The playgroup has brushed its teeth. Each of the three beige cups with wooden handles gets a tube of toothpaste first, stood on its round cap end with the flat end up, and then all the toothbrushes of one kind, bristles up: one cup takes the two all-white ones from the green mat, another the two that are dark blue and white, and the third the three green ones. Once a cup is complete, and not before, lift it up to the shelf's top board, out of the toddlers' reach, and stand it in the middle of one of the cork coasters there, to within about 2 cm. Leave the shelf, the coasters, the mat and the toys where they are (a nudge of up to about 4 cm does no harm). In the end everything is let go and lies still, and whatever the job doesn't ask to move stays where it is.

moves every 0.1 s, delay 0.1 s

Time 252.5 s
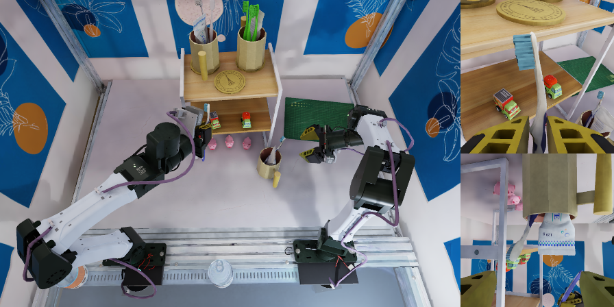C560 R558696372417555514483500401062 L485660368553530580585488448011

L527475504516503490490
L529473503518503489490
L537478504518504489490
L528479502516503491490
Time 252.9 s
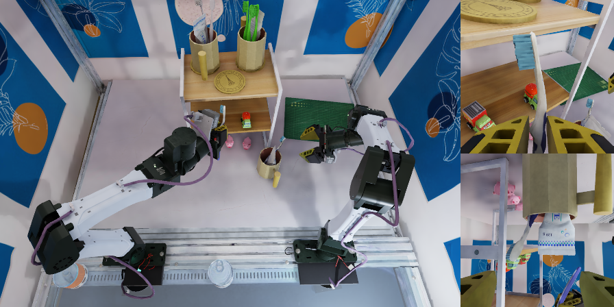C560 R558696372417555514483500401062 L497665370557524578582489444011

L526477502516503490490
L528473503517503489490
L535477503517503488490
L527478501515503490490
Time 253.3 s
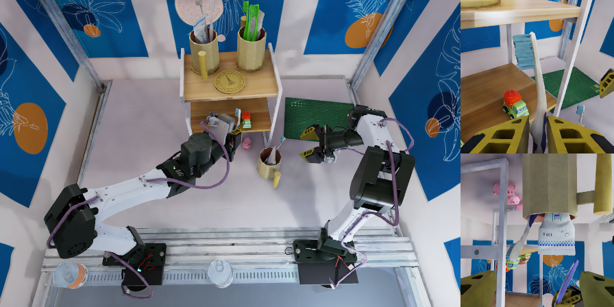C560 R558696372417555514483500401062 L506669371560518578580490440011

L526476502515502490490
L526471504516502488490
L531473505516503488490
L529471504515503489490
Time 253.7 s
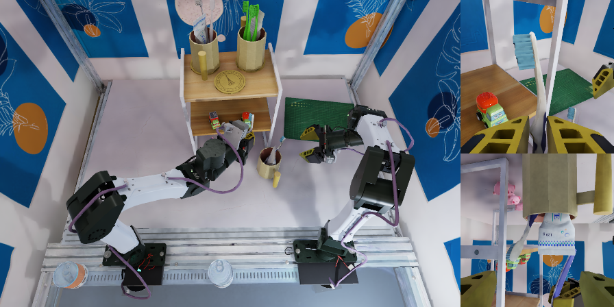C560 R558696372417555514483500401062 L516677372563515576578492438011

L524460505516502487490
L520451504516502485490
L517451504515501486490
L515455504514501488490
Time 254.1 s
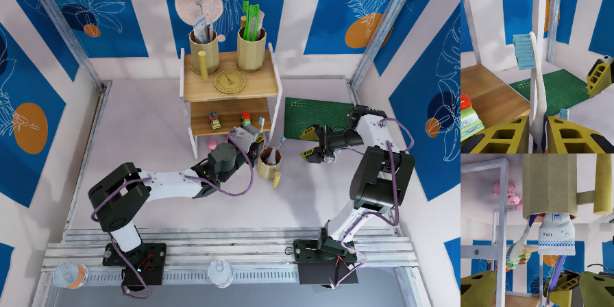C560 R558696372417555514483500401062 L522679374565509576576493436011

L513458503513501489490
L511459502512501490490
L510461501511501490490
L510461501511501490490
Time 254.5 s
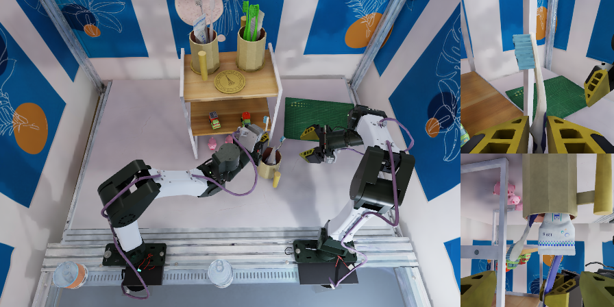C560 R558696372417555514483500401062 L525679375565506576576494435011

L511462501511501490490
L508461501510501491490
L506460500510501491490
L504459499510501491490
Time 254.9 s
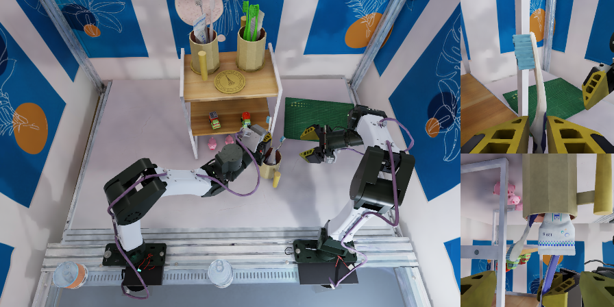C560 R558696372417555514483500401062 L527680376566504575575494435011

L503460499509501491490
L503461499509501492490
L503462499509501492490
L502466499508501493490
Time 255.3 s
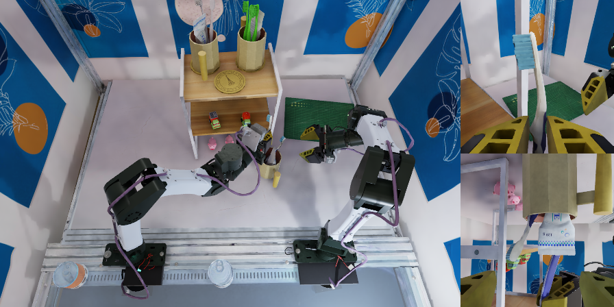C560 R558696372417555514483500401062 L528676376566500575575494435011

L501475498506501495490
L500486497503501497490
L500492498
L499494498
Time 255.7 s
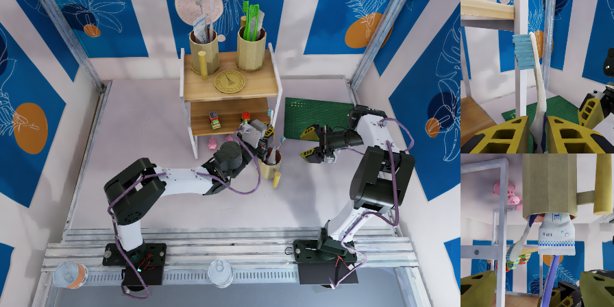C560 R558696372417555514483500401062 L528671376566494575575494434011

L499495499
L499495499
L499496499
L499496499
L499496499
L499497499
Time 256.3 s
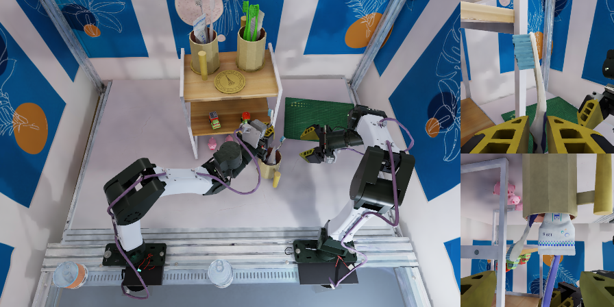C560 R558696372417555514483500401062 L528670376566493575575494434010

hold
hold
L501503500
L501503500
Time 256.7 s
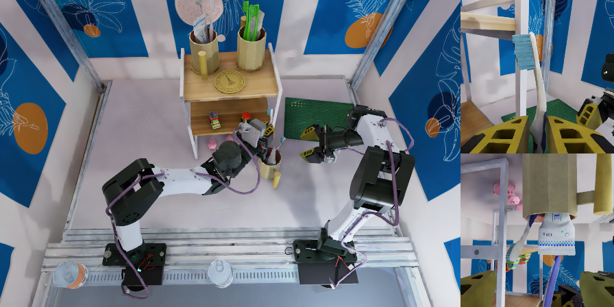C560 R558696372417555514483500401062 L528669376565492575575493434010

L501503500
L501503500
L501503500
L501503500
L499507499500500499490
L498511497501500497490
L499520497
L499531498
L500546500
L500556501498499503490
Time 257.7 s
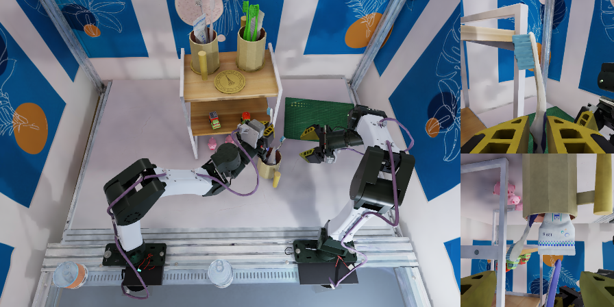C560 R558696372417555514483500401062 L528670375565487575574492433010

L499557500498499503490
L497553498
L496550498
L495549498
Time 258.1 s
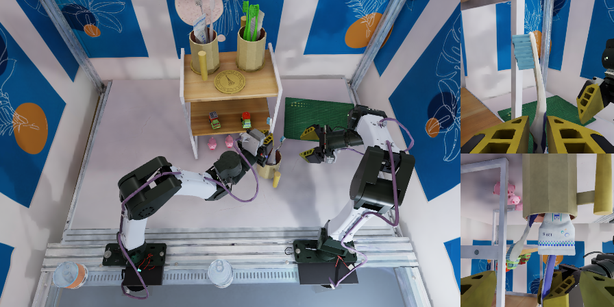C560 R558696372417555514483500401062 L529682375566489574574492433010

L495547498
L494545498499499502490
L494536498
L494533498
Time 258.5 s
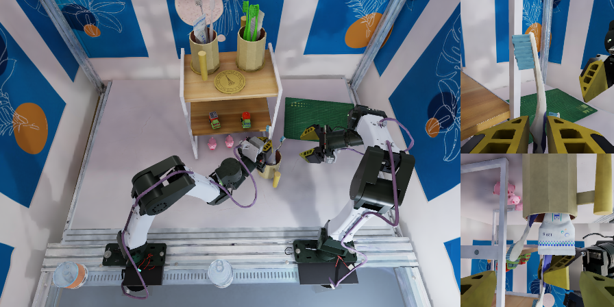C560 R558696372417555514483500401062 L529691375566489574574492433010

L495533499
L495536499498499503490
L495534499497499504490
L495531499498499504490
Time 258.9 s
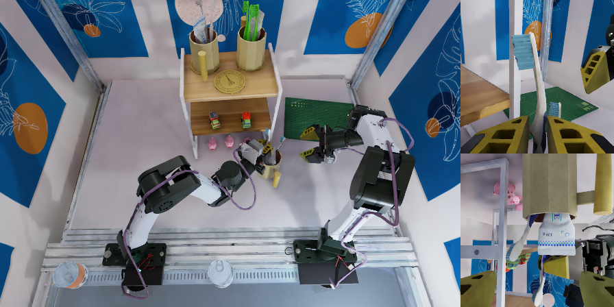C560 R558696372417555514483500401062 L529694375566489574574492433010

L495530499498499503490
L496533500497499504490
L496534500497499504490
L496532500497499505490
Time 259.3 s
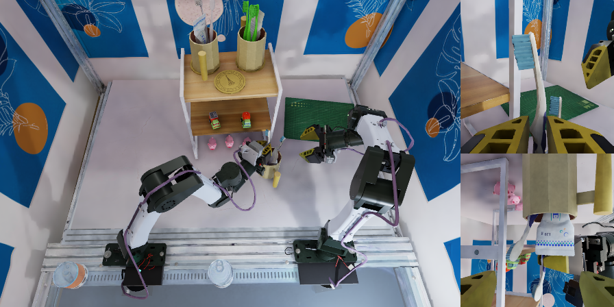C560 R558696372417555514483500401062 L529696375566489574574492433010

L496530500497499504490
L495526500498499503490
L495525500498499503490
L495524500498499503490
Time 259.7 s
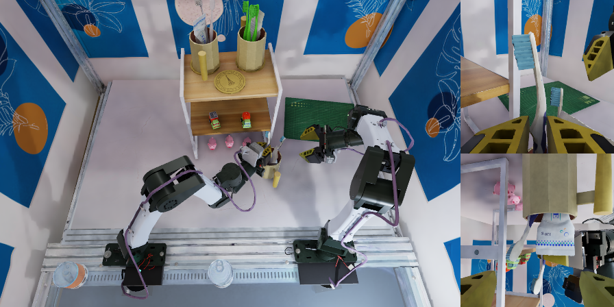C560 R558696372417555514483500401062 L529698375566490574574493433010

L495522499498499503490
L495522499498499503490
L495522500498499503490
L495521499498499503490
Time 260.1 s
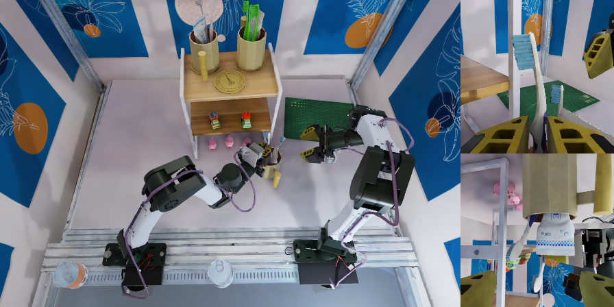C560 R558696372417555514483500401062 L529700375566491574574493433010

L495515499498499503490
L496507500
L498500501
hold
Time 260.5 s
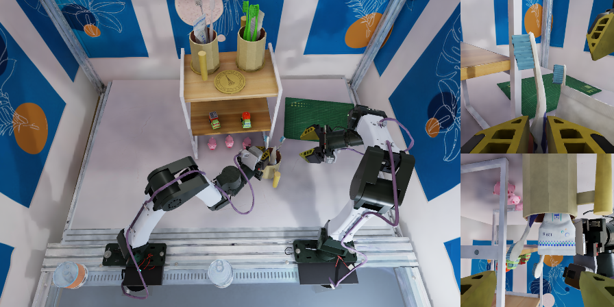C560 R558696372417555514483500401062 L529704375566494575574494433010

hold
L499499501500500500515
L499499500500500500515
L500499500500500500512
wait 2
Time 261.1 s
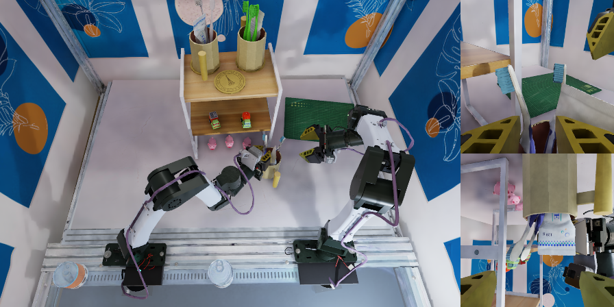C560 R558696372417555514483500401062 L528704375566494575574494433024

hold
L491495489
L481492478
L481490479
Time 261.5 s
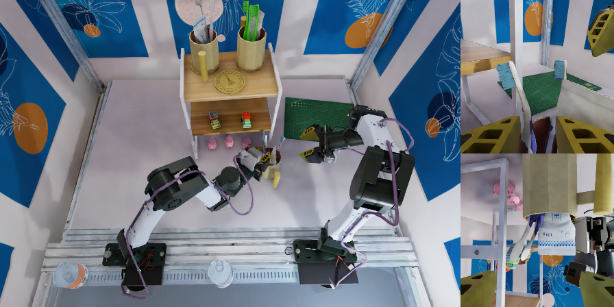C560 R558696372417555514483500401062 L526707372567497575574495433024

L483479475496497499500
L483474473492495500500
L489482471486492503520
L499494474482491507520
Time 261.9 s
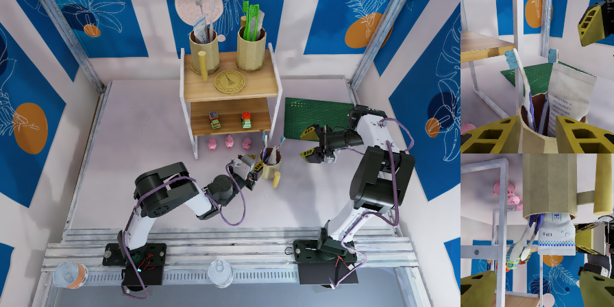C560 R558696372417555514483500401062 L521701362566501575575492435033

L509513476479489511511
L513525475478487515500
L517524474480485514500
L515521473483484513500
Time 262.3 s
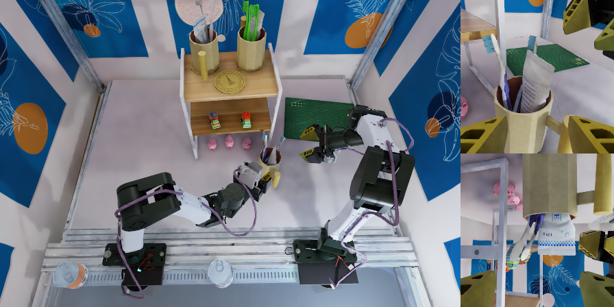C560 R558696372417555514483500401062 L527705352560521577580488441043

L506515482488485510500
L503521484489483511500
L502529484489481512500
L500526490492483511500
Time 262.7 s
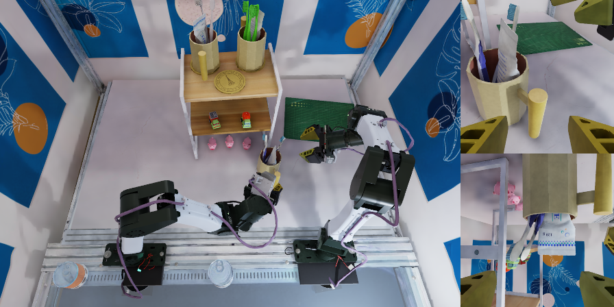C560 R558696372417555514483500401062 L533707344549534580587486453043

L499531490493483512500
L495532495494481513500
L496525499496483511500
L493522501497485511500
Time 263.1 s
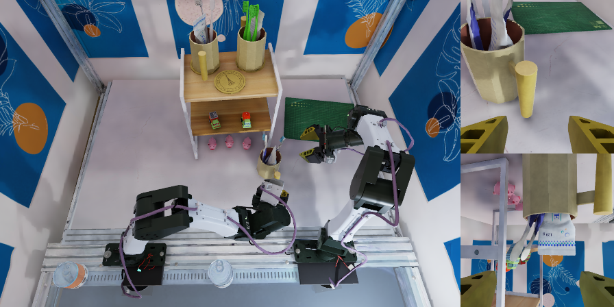C560 R558696372417555514483500401062 L537715341536543583593489465043

L490520504498486511500
L492519507499487510500
L492515506500490509500
L490512506500492509500
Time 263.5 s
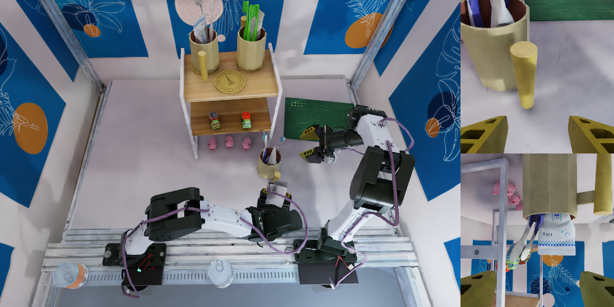C560 R558696372417555514483500401062 L538720341527548584596492474043

L491509508501493508500
L493508509501493507500
L494509509501493507500
L493509511501493507500
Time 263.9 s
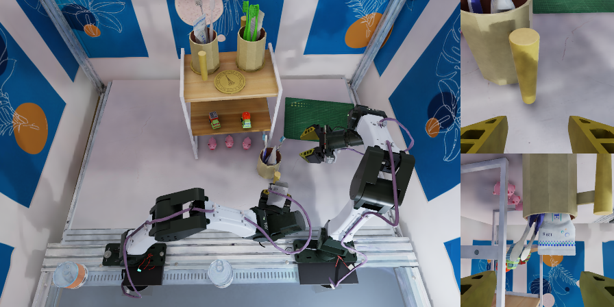C560 R558696372417555514483500401062 L538722341523550584597494476043

L492507511502494507500
L490504510502495507500
L490502509503495506500
L491501509503495506500
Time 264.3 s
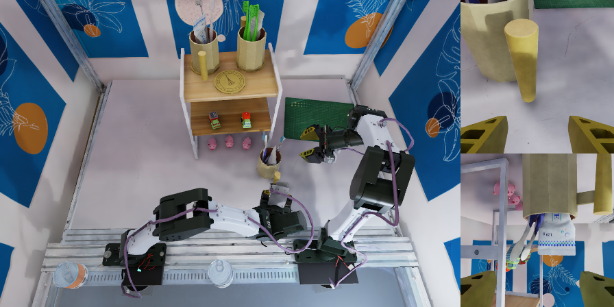C560 R558696372417555514483500401062 L538724342522551584597495478043

L491501508503495505500
L491501508503496505500
L491502507502496505500
L493501505501497504500
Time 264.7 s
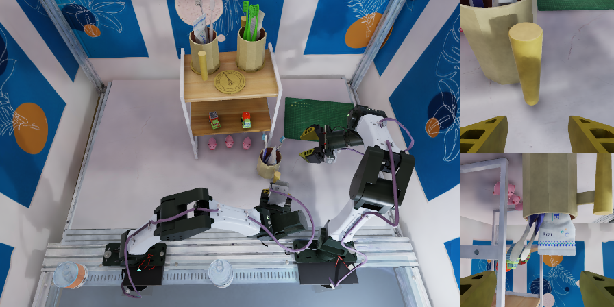C560 R558696372417555514483500401062 L537723343519549585598497480043

L496501502501499503500
L498501500
hold
hold
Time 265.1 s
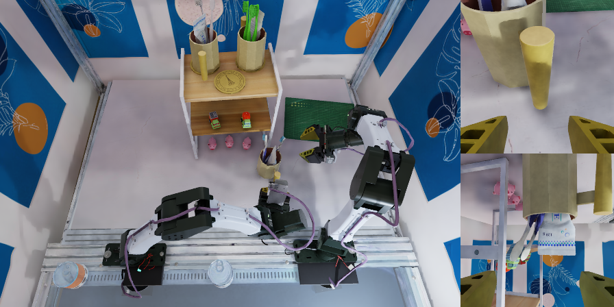C560 R558696372417555514483500401062 L536723344516549586598499482043

hold
L502508509500499501500
L505514520500497501500
L507515527500497500500
L508510530
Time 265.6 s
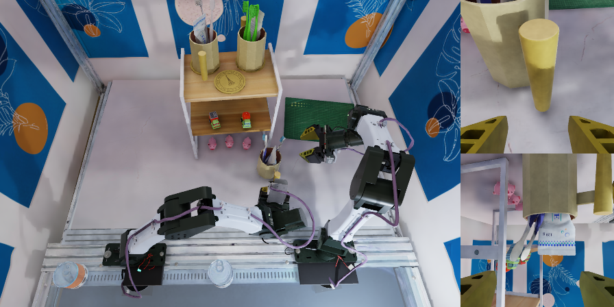C560 R558696372417555514483500401062 L536728348512549586599502485043

L510501524
L514495518500502496500
L515494512499503496500
L514496509499503496500
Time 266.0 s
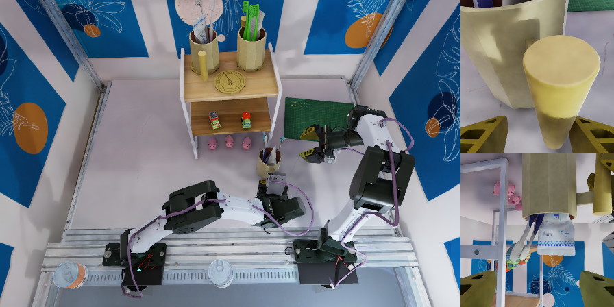C560 R558696372417555514483500401062 L536728356509548587599503488043

L513499506498503497500
L512500504498503497500
L511500502498504497500
L510500500498504497500
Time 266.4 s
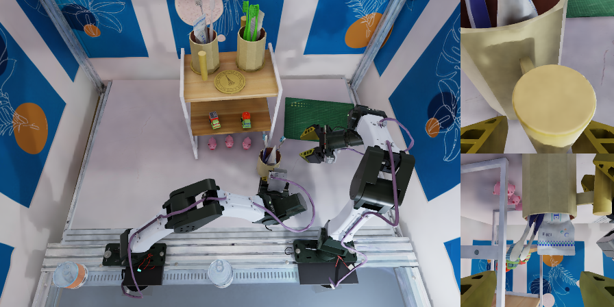C560 R558696372417555514483500401062 L536728357509548587599503488043

L510500499498503497500
L509500499498503497500
L509500499498503497460
L508500499498503497460
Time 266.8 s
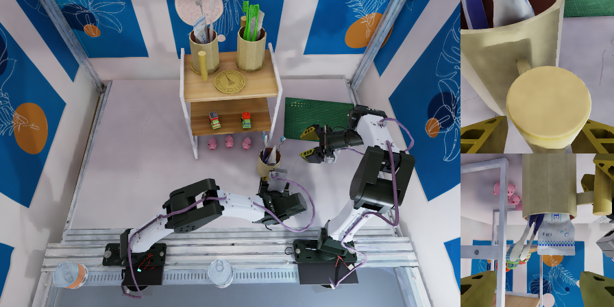C560 R558696372417555514483500401062 L537728357511549587599502487022

L506499500499502498477
L505500500499501499481
L504500499499501499481
L503500499499501499481
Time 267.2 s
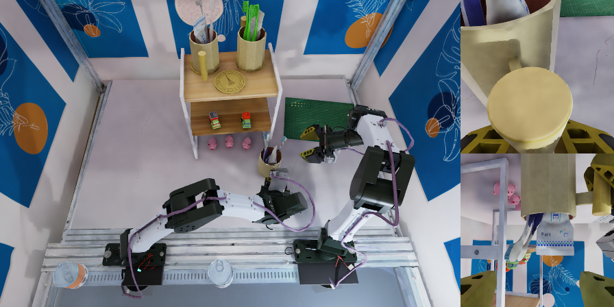C560 R558696372417555514483500401062 L538728357512549586599500486019

L501492497
L500484494
L500475491
L500467487
L499462486
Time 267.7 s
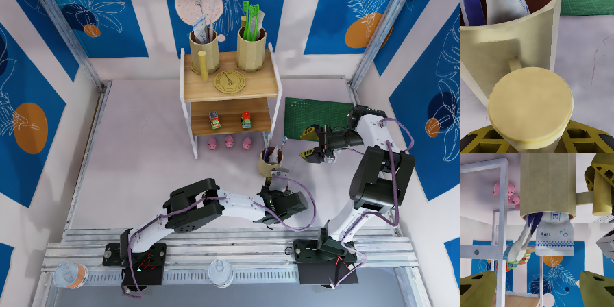C560 R558696372417555514483500401062 L539728357512550586599502485019

L498457485
L499456486502499497490
L499456489503498495490
L499456494504497494490
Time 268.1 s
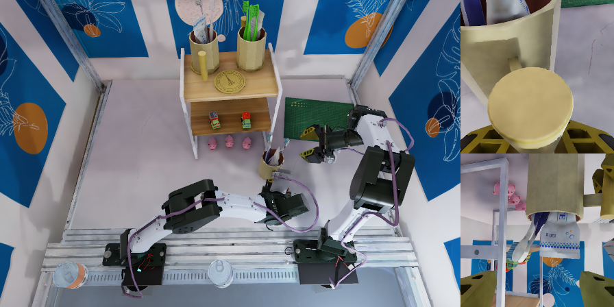C560 R558696372417555514483500401062 L538727354512554583598506483019

L499457497505497493490
L500457498505496493490
L500458499506496492490
L500458499506496492490
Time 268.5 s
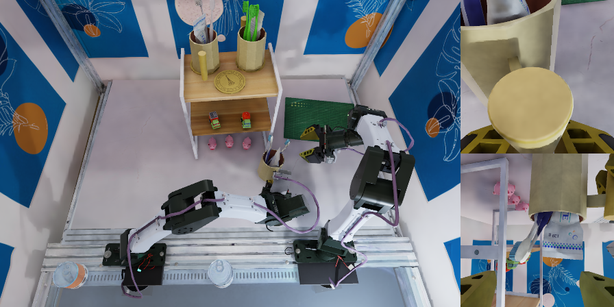C560 R558696372417555514483500401062 L538727353511555583598506483019

L500459499506497492490
L500461499506497493490
L499467501506497494490
L497480502505497497490
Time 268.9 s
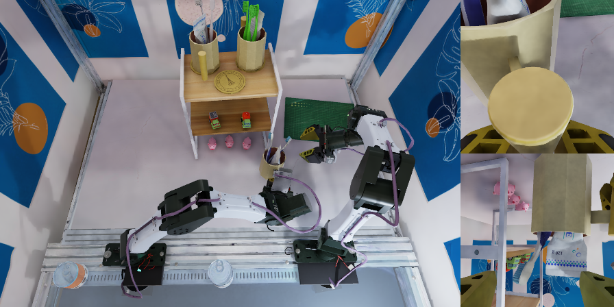C560 R558696372417555514483500401062 L539718352514552584599500483019

L497494503503498500490
L498503502
L499505501
L500505501
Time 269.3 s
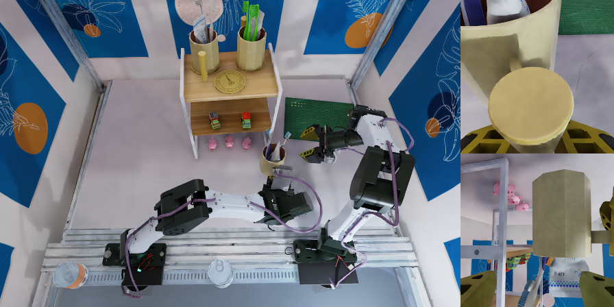C560 R558696372417555514483500401062 L539715353513549586599499485019

L500506501
L500505500
L500505500
L500505500
L500505501
L500505500
L500505500
L500505500
L500505500
L500505500
L500504500
L500504500
L492491493
L484477486
L477457482500502501490
L472436477500504499490
L475416479501505496490
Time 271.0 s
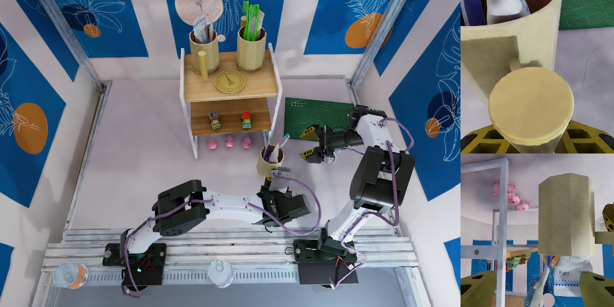C560 R558696372417555514483500401062 L535711349513550585598504483019

L481432486501503495490
L481439489500504499490
L482443490500505503490
L482432489499507503490
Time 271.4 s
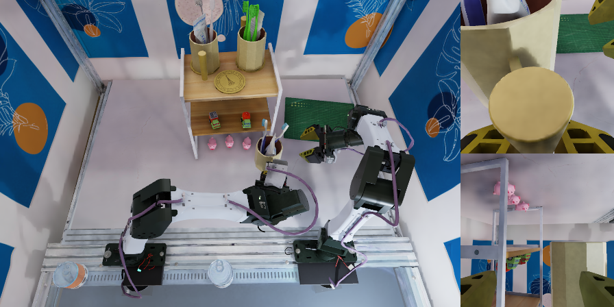C560 R558696372417555514483500401062 L530693346517549586598501480019

L483415489500508499490
L486428491500507497490
L484430492500507498490
L481435493499509501490
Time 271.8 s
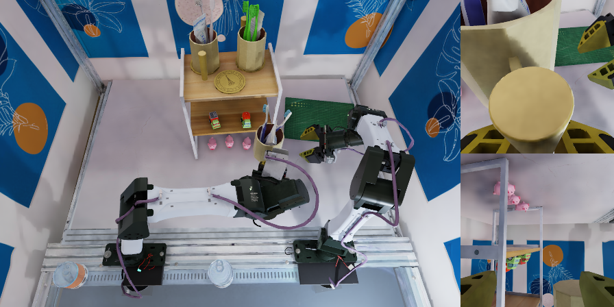C560 R558696372417555514483500401062 L528672345522547585597499476019

L480430494498511502490
L474422498498512500490
L469416502498512498490
L463419511499512499490
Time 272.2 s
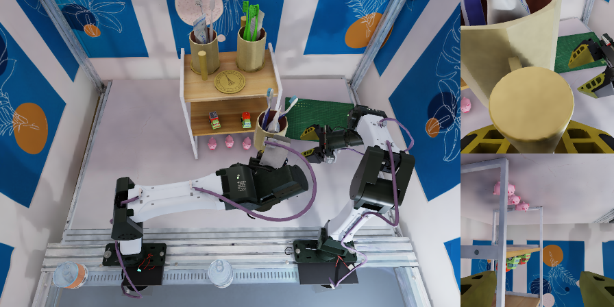C560 R558696372417555514483500401062 L525653344529548583594501467019

L460426518499513500490
L458438526499514501490
L459445530498516501490
L465458530499517500490
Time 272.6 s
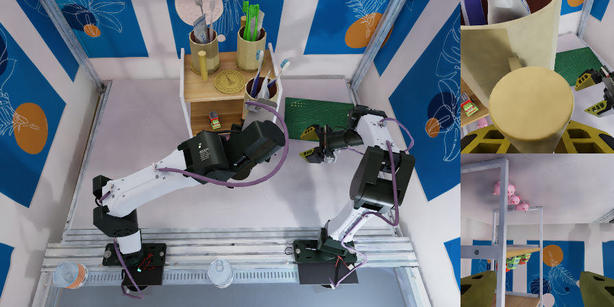C560 R558696372417555514483500401062 L514634356533549581592501462019

L472466526499517499490
L480475523499518499490
L492478509500517496490
L495480512501516494490
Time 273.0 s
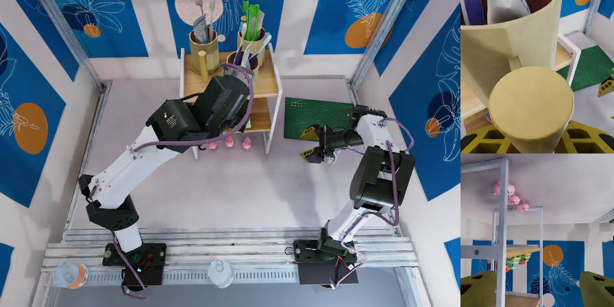C560 R558696372417555514483500401062 L502628368536552578590504456019

L496486517501516494490
L492484526502515493490
L495482519503512492490
L501484519504513491490
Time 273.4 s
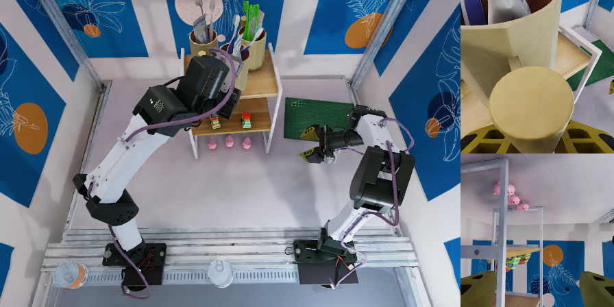C560 R558696372417555514483500401062 L495629377537556574588505452019

L505487522504515491490
L508487519505514490490
L506490521505512491490
L511492518505512491490
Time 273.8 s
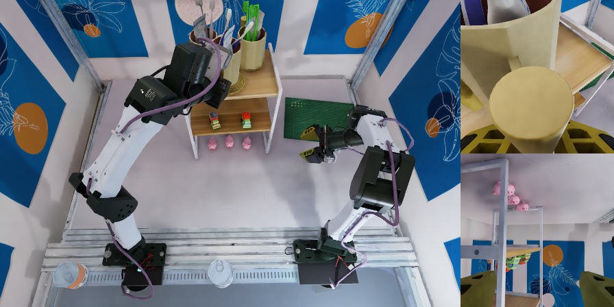C560 R558696372417555514483500401062 L491631384540557572586504449019

L515496510505512490490
L516499507506510490490
L516497501506509490490
L512484495508509488490
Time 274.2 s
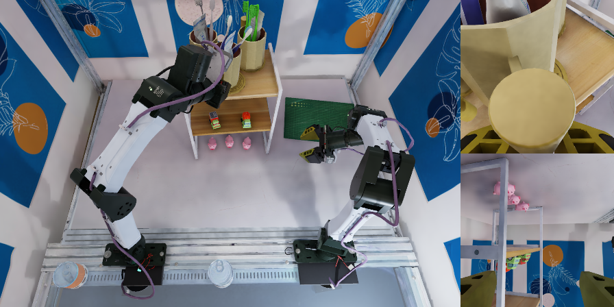C560 R558696372417555514483500401062 L493639389542558570584504447019

L509485493507509489490
L509488493506509490490
L510489493505509491490
L510489493504508492490
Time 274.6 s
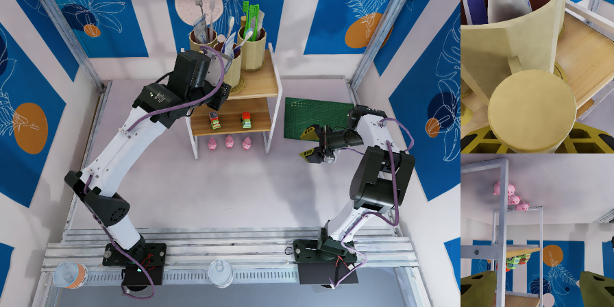C560 R558696372417555514483500401062 L492640389543555572584504446019

L510491493503508492490
L509494493503508493490
L509496492502508493490
L508497492502508493490
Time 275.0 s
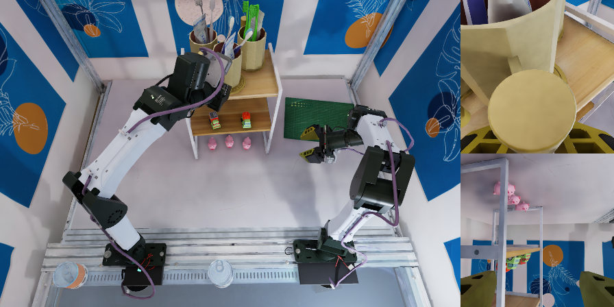C560 R558696372417555514483500401062 L493640389544553573584504446019

L508496492501508494490
L509496492501508494490
L509496492500508495490
L509496492500508495490
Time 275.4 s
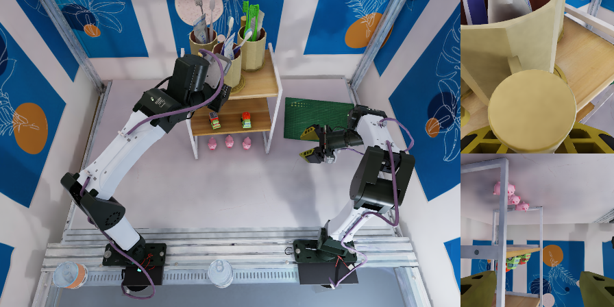C560 R558696372417555514483500401062 L493640389545551573584503446019

L508495492500508495490
L508495492500508495490
L508495492500508496490
L508495492500507496490
